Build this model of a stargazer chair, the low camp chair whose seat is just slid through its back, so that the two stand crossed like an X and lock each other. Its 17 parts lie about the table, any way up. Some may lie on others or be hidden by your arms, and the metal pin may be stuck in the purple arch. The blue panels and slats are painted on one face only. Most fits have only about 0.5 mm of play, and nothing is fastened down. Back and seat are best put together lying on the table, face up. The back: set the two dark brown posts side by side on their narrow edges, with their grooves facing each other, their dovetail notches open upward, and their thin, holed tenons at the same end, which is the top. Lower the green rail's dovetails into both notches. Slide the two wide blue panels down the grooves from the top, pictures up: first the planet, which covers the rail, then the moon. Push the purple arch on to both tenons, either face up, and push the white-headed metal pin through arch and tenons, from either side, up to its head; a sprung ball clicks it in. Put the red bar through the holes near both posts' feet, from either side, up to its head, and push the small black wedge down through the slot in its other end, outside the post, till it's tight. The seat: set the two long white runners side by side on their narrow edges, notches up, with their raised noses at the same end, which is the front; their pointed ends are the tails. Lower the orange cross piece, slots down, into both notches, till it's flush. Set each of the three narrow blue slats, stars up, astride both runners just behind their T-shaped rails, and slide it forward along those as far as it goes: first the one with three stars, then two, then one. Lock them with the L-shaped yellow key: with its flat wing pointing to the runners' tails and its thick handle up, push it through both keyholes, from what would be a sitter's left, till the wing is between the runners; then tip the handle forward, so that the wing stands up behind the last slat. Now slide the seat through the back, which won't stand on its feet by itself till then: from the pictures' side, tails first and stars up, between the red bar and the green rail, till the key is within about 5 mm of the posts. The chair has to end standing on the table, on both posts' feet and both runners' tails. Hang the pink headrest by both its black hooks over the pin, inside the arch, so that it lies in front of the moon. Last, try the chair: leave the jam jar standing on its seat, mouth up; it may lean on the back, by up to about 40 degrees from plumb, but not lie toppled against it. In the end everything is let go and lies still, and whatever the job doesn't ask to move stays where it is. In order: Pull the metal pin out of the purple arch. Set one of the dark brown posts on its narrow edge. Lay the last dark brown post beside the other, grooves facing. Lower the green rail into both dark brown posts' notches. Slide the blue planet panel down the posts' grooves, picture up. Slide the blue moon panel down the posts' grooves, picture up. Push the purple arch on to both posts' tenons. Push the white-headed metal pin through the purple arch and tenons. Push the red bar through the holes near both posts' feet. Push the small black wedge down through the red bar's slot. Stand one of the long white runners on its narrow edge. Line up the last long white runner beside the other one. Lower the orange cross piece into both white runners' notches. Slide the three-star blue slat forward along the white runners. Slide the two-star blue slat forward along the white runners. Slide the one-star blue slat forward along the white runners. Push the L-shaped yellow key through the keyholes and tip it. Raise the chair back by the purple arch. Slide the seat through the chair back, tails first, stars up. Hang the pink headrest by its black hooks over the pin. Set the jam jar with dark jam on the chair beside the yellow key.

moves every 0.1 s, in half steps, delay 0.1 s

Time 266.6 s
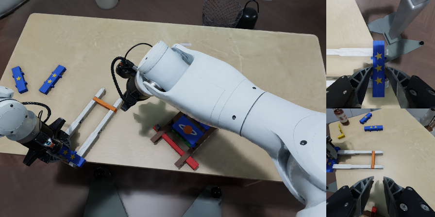C566 R473658331456587524551502586021e554579264 L423682294522597487448500414034e380554266

hold
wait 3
L494472503
L487442507
L480454546502472500511
L472480580504444499511
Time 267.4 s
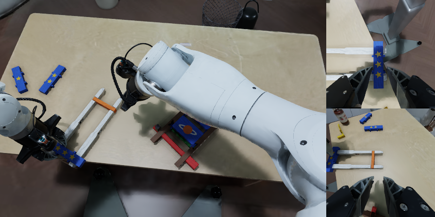C566 R473658331456587524551502586021e554579264 L421675297522597488455499410038e378552264

L465496594504436501507
L464500590502438500500
L466502590500438500500
L464502588500436500500
L464502588502438502500e498534511
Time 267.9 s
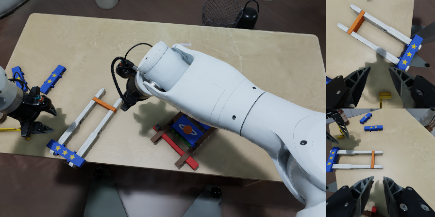C566 R473658331456587524551502586021e554579264 L413674320525597503514500401044e377556265

L464502588502440502500e502536512
L466502588502438498500
L464502588500438500500
L464502588500438502500
L466502588500438502500
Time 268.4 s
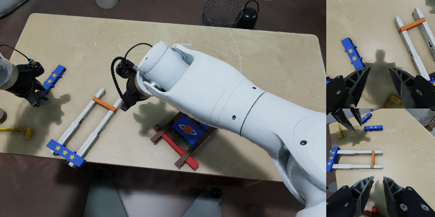C566 R473658331456587524551502586021e554579264 L404674343519597517566500425044e381564270

L466504588500438500500
L466502588500440500500
L477504549500466502500e524534518
L492504514500492502500e502516502
L498504498
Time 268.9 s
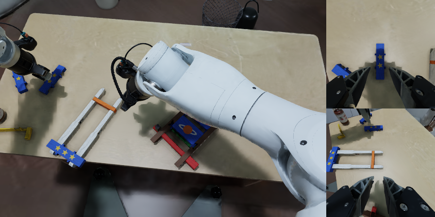C566 R473658331456587524551502586021e554579264 L399674359511597523590500456044e388571276

L496500499
L496500499
L496500499
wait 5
L501520506
L502536510
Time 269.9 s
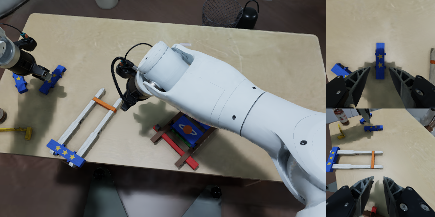C566 R473658331456587524551502586021e554579264 L397675360511597523590500456044e388573276

L507540505
L507526503
L507520503
L507520505
L507520505500502500500
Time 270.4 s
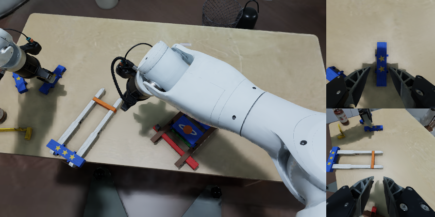C566 R473658331456587524551502586021e554579264 L398682361511597523590500456044e392578278

L507514503
L504512501
L505514503
L505516503
L507514503
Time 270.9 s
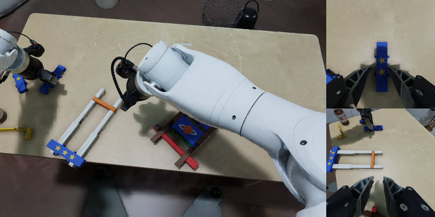C566 R473658331456587524551502586021e554579264 L398685362511597523589501455044e395581279

L504508501500500500460
L506504501500500500460
L504502501500500500470
L506502501500500500474
L504502499500500498474
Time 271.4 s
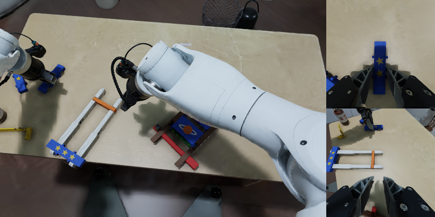C566 R473658331456587524551502586021e554579264 L398686362510597523590501456027e396582280

L506502499500500498474
hold
hold
hold
hold
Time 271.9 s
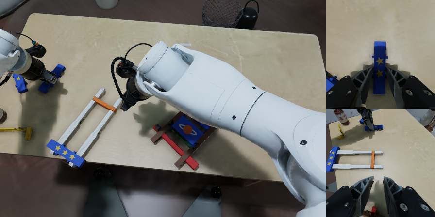C566 R473658331456587524551502586021e554579264 L399686362511597523590501456027e395581280

L502484500
L502466500
L495452505
L491450506
L514466479502526502490
L538482454502554502490
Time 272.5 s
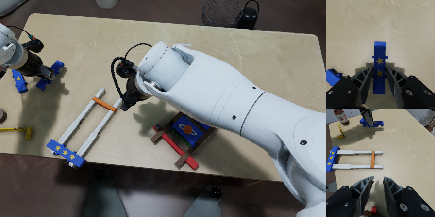C566 R473658331456587524551502586021e554579264 L401678360512597522586501448027e392575278

L552490441500562498490
L550490444500562498490
L547490444502562500490e479478486
L548490442502562500490e481482485
L552490443500560498490
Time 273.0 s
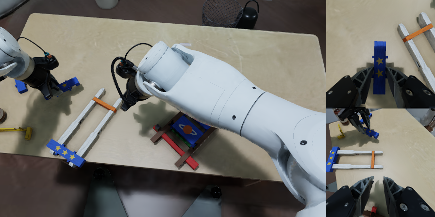C566 R473658331456587524551502586021e554579264 L415677344523597511542501409027e387567275

L553490445500562498490
L551492446500562500490
L550492444502562500490
L552492443502562500490e502488500
L550492444500562500490
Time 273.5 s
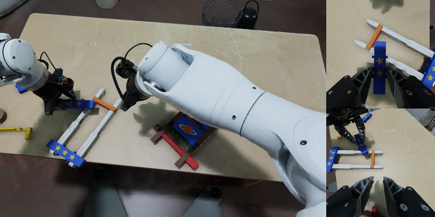C566 R473658331456587524551502586021e554579264 L429676329526597496484500401027e388563275

L553494447500560498490
L548498450500558500490
L527514471500534500490
L509530492500510500490
L496524501
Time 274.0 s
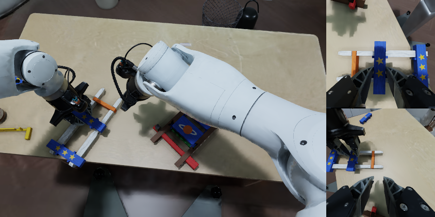C566 R473658331456587524551502586021e554579264 L439678319524596486449501414027e392562277

L496508501
L497498505
L497498505
L497498505
L497498505
L497498505
L496500503
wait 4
L496502499503498504490
L493506497503498507490
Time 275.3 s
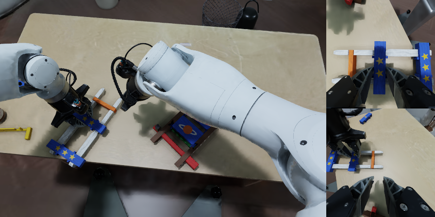C566 R473658331456587524551502586021e554579264 L438679319523597488449501414027e392563278

L497506494
L502506498
L504508497
L502510498
L502512498
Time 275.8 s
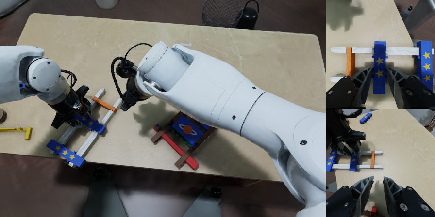C566 R473658331456587524551502586021e554579264 L438681319521597488450500414027e393563278

L502512498
L502508498
L502504498
hold
hold
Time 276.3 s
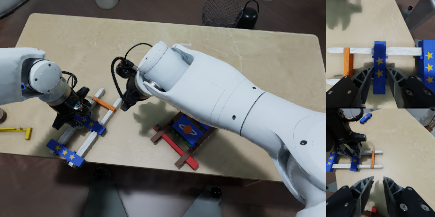C566 R473658331456587524551502586021e554579264 L437682319521597488450500414027e393564279

hold
hold
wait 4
L502500500500500500514
L502500500500500500507
hold
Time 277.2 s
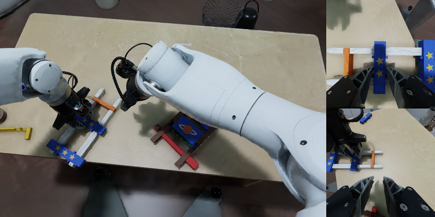C566 R473658331456587524551502586021e554579264 L438683319521597488449500414035e393564279

hold
hold
hold
L494496489491500506500
L488494480482500512500
L484494481480500514500
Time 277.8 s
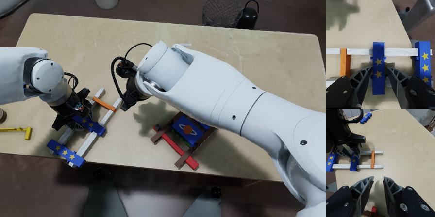C566 R473658331456587524551502586021e554579264 L437682316517597481449492414034e395565280

L484494479478498514500
L483496477478498514500
L483496477478500512500
L483496475482500512500
L481498475486500511500
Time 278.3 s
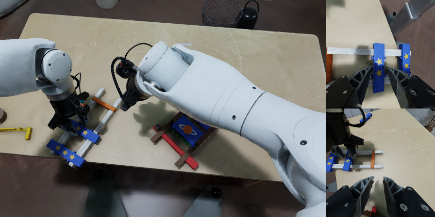C566 R473658331456587524551502586021e554579264 L433680310506593463452470417034e401566282

L481500473491500506500
L481502477
L484500481
L487498484
L489500486e478498490
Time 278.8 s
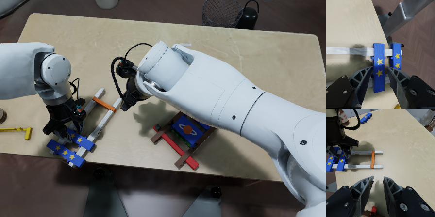C566 R473658331456587524551502586021e554579264 L430680304504591460452466419034e399565282

L487500486e480500490
L491500485
L492500487
L493500495
L498500502
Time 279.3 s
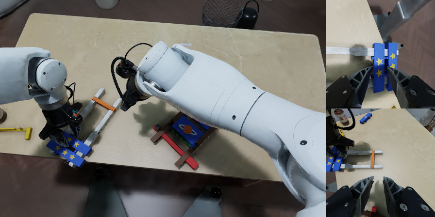C566 R473658331456587524551502586021e555579263 L428680301504591460452466419034e396565280

L498500502
hold
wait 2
R540500495 L498472511
R580500491 L496444523
R602502491 L460458560514512499511
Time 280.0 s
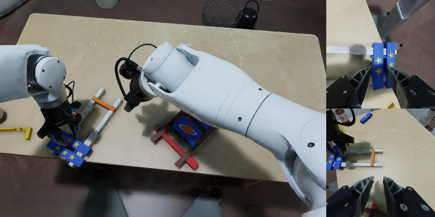C566 R481658330456587524551502586021e558578261 L427675303503591459452465419034e396564280

R595500488 L424488585527524501511
R556500494 L406500587527524505507
R518500499 L408498584527524505500
R497500496 L406498587527526505500e473508487
L404500585527526505500e473514487
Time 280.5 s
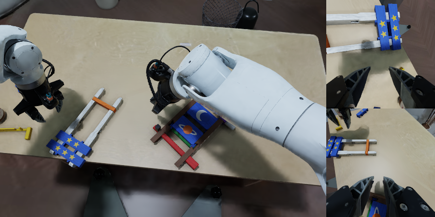C566 R493658329456587524551502586021e567576256 L405673326492598483433482428044e392561277

L410502584527524501500
L408502582525526503500
L403502581525526505500
L405502579525524505500
L403502579525524505500
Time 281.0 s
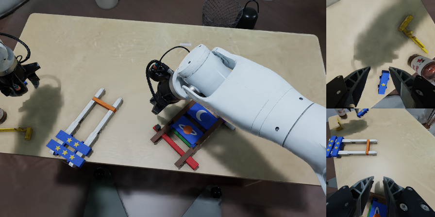C566 R493658329456587524551502586021e567576256 L383673349489599511416497445044e388565276

L401502580525526505500
Re496490503 L437502542515512503500e494532499
Re496490503 L475504507e493516497
hold
hold
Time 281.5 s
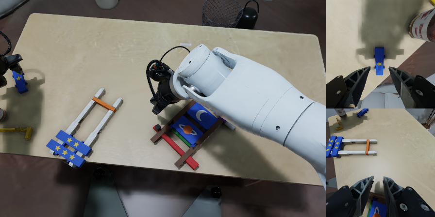C566 R493658329456587524551502586021e567575256 L371674359489597523411501455044e387571276

hold
hold
hold
hold
hold
hold
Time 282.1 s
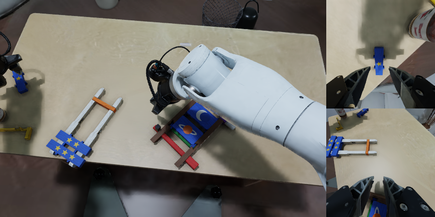C566 R493658329456587524551502586021e567575256 L371674359489597523411501454044e388572276

L501518506
L500534510
L504538509
L503524506
L503520506498502500500
L503518506
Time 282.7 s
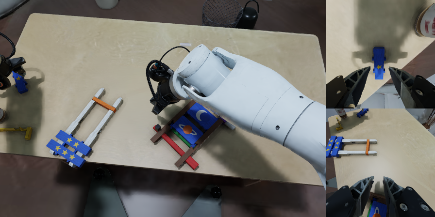C566 R493658329456587524551502586021e567575256 L370680361489597523411500455044e392578278

L501518506
L503512504
L503512504
L503512504
L503516504
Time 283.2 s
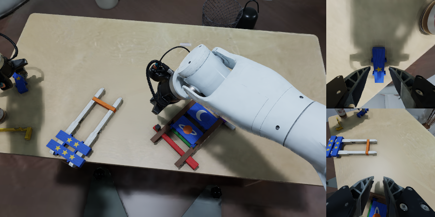C566 R493658329456587524551502586021e567575256 L369683362488597522411500455044e394583279

L505514503
L505508503500500500460
L505504503502500500460
L505502503502500498470
L506500499500500498474
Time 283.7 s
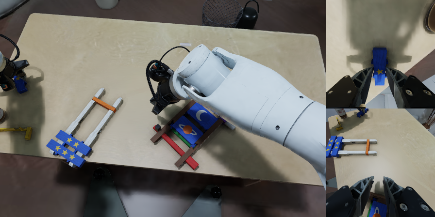C566 R493658329456587524551502586021e567575256 L369685362489597523411500455027e396585279

L504502499500500500474
L504502499500500500474
hold
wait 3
L502484500
L502466500
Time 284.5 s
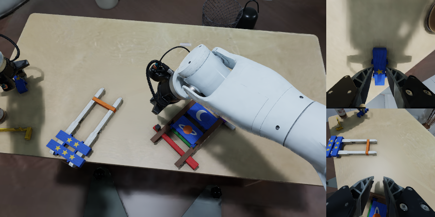C566 R493658329456587524551502586021e567575256 L370685362489597522411500455027e395583279

L497452505
L493448505
L540466476500490500490
L586480447502480500490
L622488432501478496490
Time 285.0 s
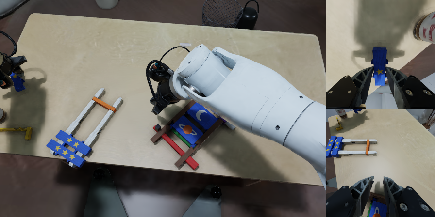C566 R493658329456587524551502586021e567575256 L378677356486597522415499447027e389572277

L620486433500478498490
L618488433500478498490
L616488435502478498490e490492492
L612490434500478498490e495502497
L615494432499478496490
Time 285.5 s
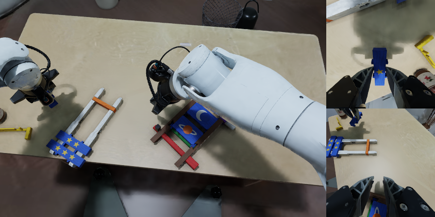C566 R493658329456587524551502586021e567575256 L407675338482597518430500429027e386564274

L613496432500478498490
L615494432500480500490
L612496434500480500490
L608500435500480500490
L568518461500490500490
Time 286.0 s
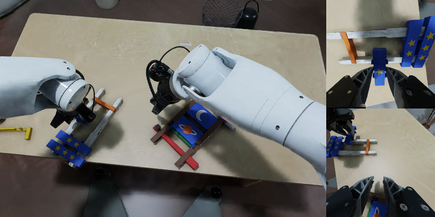C566 R493658329456587524551502586021e567575256 L435674321479597514448501415027e392565278

L530534484e516534511
L502524498e503526504
L500508500
L497498507
L497498507
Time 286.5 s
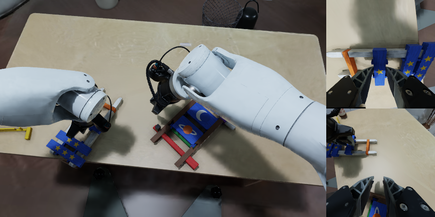C566 R493658329456587524551502586021e567575256 L439678318479597514447501415027e396569281

L497498507
L497498507
L499498504
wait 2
L500504500500498502490
L500508498499498504490
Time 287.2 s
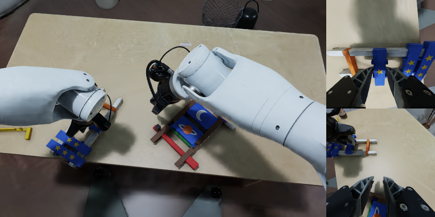C566 R493658329456587524551502586021e567575256 L438678319478597514449501414027e396569281

L501508496
L502508498
L500508498
L502508498
L502510498
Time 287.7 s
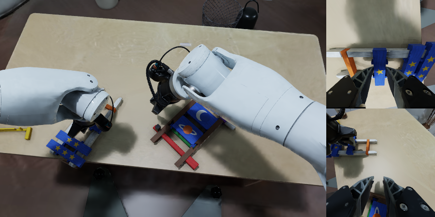C566 R493658329456587524551502586021e567575256 L439680318477596513449500414027e398570281

L500514498
L500510498
L500504498
hold
hold
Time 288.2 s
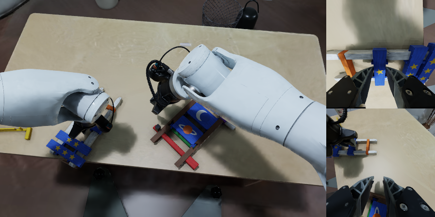C566 R493658329456587524551502586021e567575256 L439682318477596513449500414027e398571282

L502500500500500500514
L502500500500500500507
hold
hold
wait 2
L495498493487500507500
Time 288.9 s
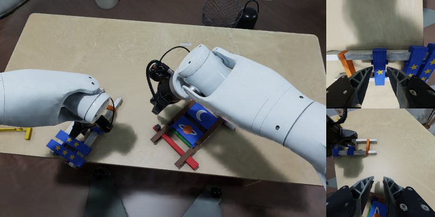C566 R493658329456587524551502586021e567575256 L439682318477596513449500414034e400571282

L491494485476500515500
L492488491473500517500
L492488489473500517500
L490492490477500517500
L489496484478500514500
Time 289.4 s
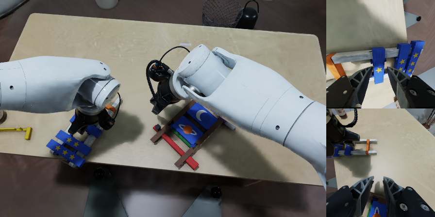C566 R493658329456587524551502586021e567575256 L436679314463593490451472418034e408571285

L492498489487500508500
L494500491
L493500487
L491500485e500480500
L490500488e500478500
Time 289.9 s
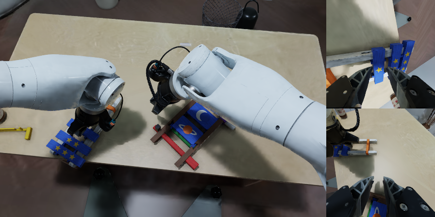C566 R493658329456587524551502586021e567575256 L435680310461591484452465419034e411571286

L488496490
L494498491
L497500496
L500500502
hold
